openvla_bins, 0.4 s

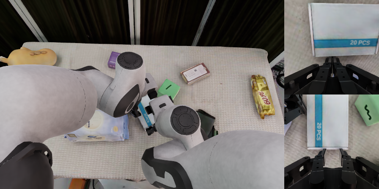R 68 119 814, -10 18 98, 90 -40 16, 28. L -43 64 848, -3 47 88, 43 80 -42, 1. Camera 843, 1 -36 -93

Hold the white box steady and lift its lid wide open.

128 130 129 128 128 128 84 132 126 128 128 127 126 1
